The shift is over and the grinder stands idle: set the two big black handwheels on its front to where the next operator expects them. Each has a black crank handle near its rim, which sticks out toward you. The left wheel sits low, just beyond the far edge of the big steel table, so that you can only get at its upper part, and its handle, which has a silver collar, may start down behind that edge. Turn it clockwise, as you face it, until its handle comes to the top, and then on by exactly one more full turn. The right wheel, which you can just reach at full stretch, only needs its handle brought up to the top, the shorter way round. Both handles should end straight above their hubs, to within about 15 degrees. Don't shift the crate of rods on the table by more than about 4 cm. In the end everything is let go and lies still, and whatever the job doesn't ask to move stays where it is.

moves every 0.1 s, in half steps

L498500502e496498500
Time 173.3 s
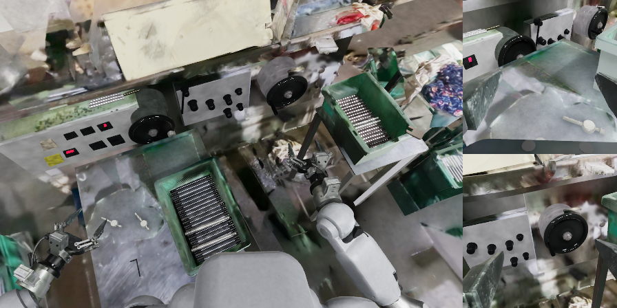C563 R560729380485525596599501515089e623744239 L398733322539526588591500460088e419738186

L493498511e482492503
L488498525496500502500e464482507
L483500535494500504500e447472510
L480498548494500504500e433462515
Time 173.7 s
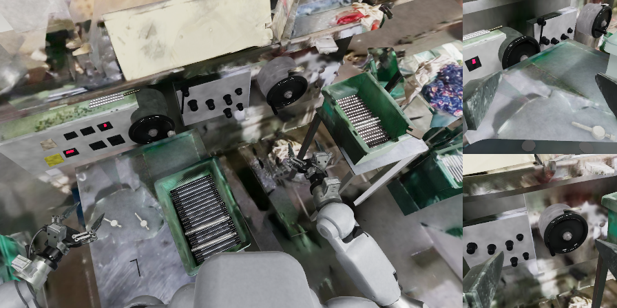C563 R560729380485525596599501515089e623744239 L395732328538528588592501460088e411733188

L477502558492500505500e422452522
L477506568489500507500e410442533
L478510576487500507500e405432544
L481516584485500509500e404424556
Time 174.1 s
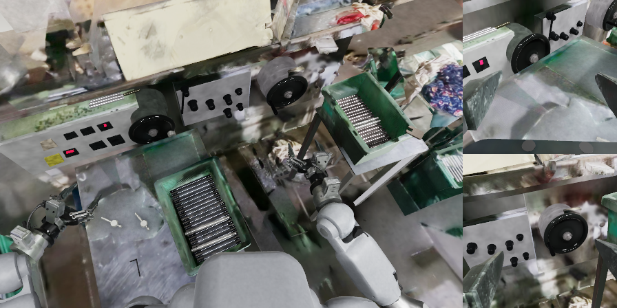C563 R560729380485525596599501515089e623744239 L391732344536536586592503460088e393721196

L483526592483500511500e407416570
L490532597481498514500e410410583
L494540599479498516500e419406595
L500548598479498518500e430406608
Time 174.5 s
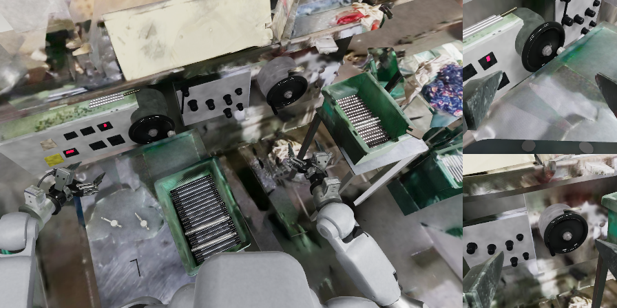C563 R560729380485525596599501515089e623744239 L389737365531550581592508461088e375703214

L502556600480496522500e443406619
L508562596480496524500e458408628
L513564591480496526500e475412634
L515568587480496528500e489420639
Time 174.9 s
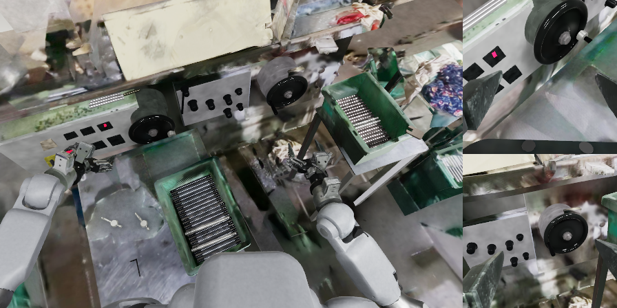C563 R560729380485525596599501515089e623744239 L392748386518564574591519462088e368684241

L521564583484498529500e505430640
L520560577486498531500e519436637
L519556569488498531500e530444630
L525550564490500531500e540456623
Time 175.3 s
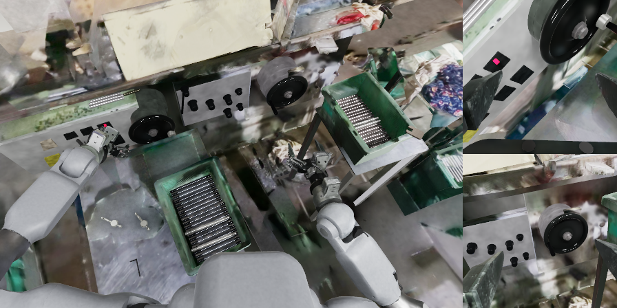C563 R560729380485525596599501515089e623744239 L397759402502573569585535461088e372671269

L526550554492502531500e545466613
L528542548496502526500e548474599
L525534540496500524500e549480584
L523528534498500520500e546486573
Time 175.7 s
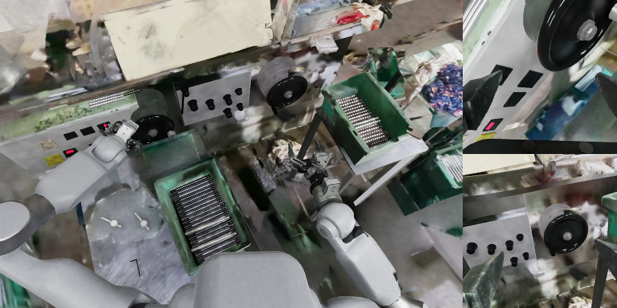C563 R560729380485525596599501515089e623744239 L404766412489574567577549459088e381666288

L522520528499502516500e538490555
L512516519499502512500e529496540
L505510510499500508500e518498523
L498506504e507500509
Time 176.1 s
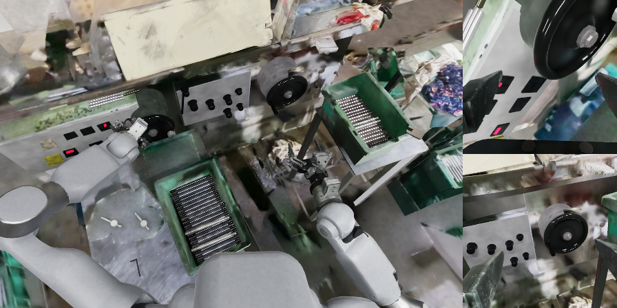C563 R560729380485525596599501515089e623744239 L407768415484573567573554458088e386664296

L498504500
hold
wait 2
L481518512502494494495
L466536521503488490495
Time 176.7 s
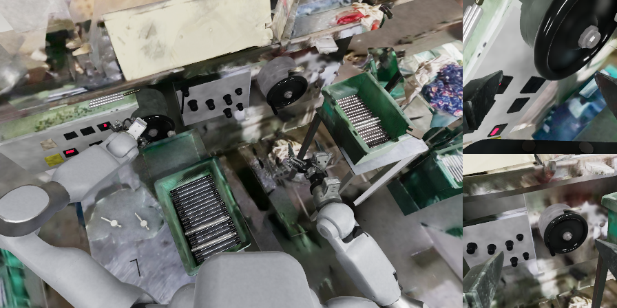C563 R560729380485525596599501515089e623744239 L404770417484573567576552461086e387666297

L454546522503484488490
L456544524503486488490
L454542524503486488490e512524519
L454542524503484488490e512526519
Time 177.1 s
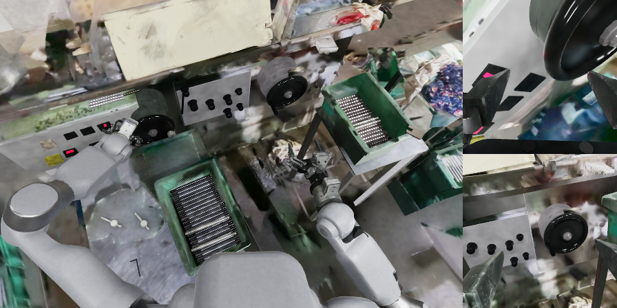C563 R560729380485525596599501515089e623744239 L396779422484573567584545470074e388672300

L476544528502490494490
L503546532502498498490
L518534529500502500490
L510528519500500500490
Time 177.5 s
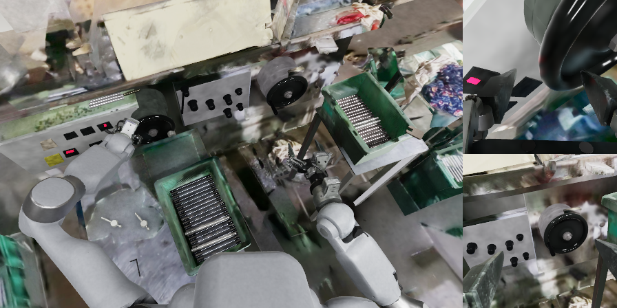C563 R560729380485525596599501515089e623744239 L396787427484573567586544472062e393677306

L505514514500498500490
L503510508500500500490
L500502506500500500490
L500500500500500500490
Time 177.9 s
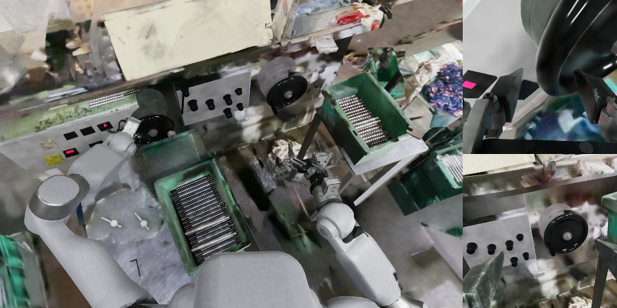C563 R560729380485525596599501515089e623744239 L396789428484573567586544473049e394679308

L502500500500500500490
L502500500500500500490
L502498500500500500490
L502498500500500500490
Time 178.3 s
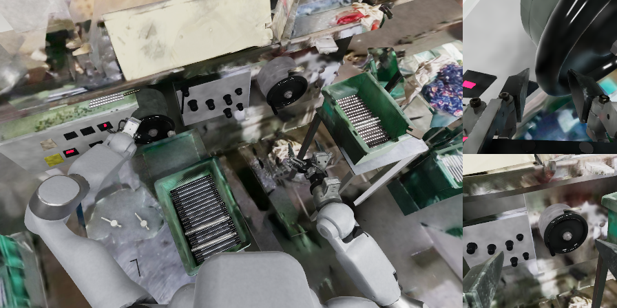C563 R560729380485525596599501515089e623744239 L397789428484573567586544473036e394679308

L502500500500500500490
L500498502500500500490
L500498500500500500490
L502500500500500500490
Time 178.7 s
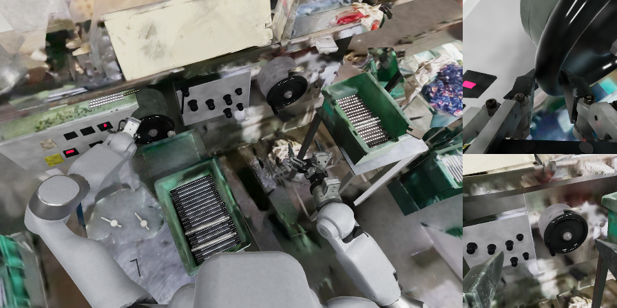C563 R560729380485525596599501515089e623744239 L397789428484573567586544473025e394679308

L502500500500500500490
L502500500500500500490
L502500500500500500495
L509488507500506506495
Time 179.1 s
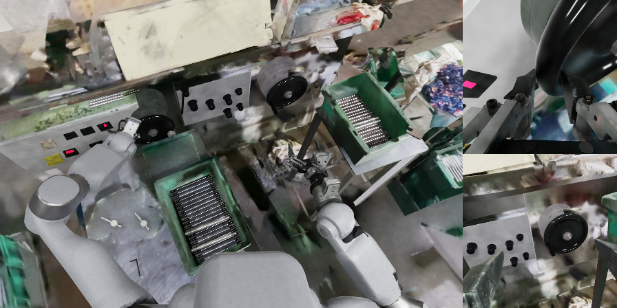C563 R560729380485525596599501515089e623744239 L397789428483573567585545472025e395678308

L517474513499514510495
L534460519497524518505
L548450524498530524500
L556454524496534526500
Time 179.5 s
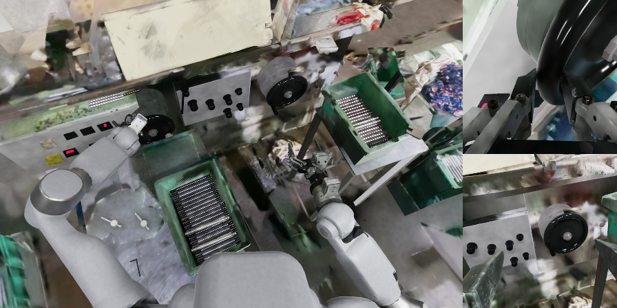C563 R560729380485525596599501515089e623744239 L402782431483572567571556457024e398673310

L558464518494536527500
L558472518494536527500
L559478515494534529500
L561484513494534529500
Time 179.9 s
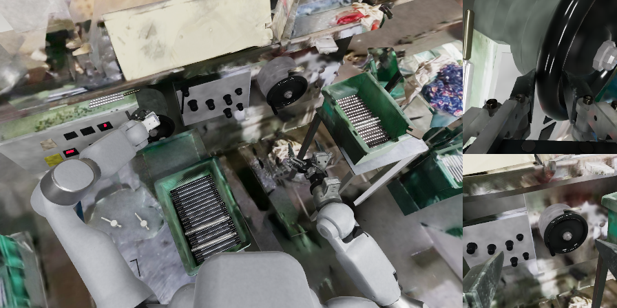C563 R560729380485525596599501515089e623744239 L411777434484572567545566440025e405667315

L563490513492536527500
L569500515492534527500
L576508516492534527500
L577522516490536527500
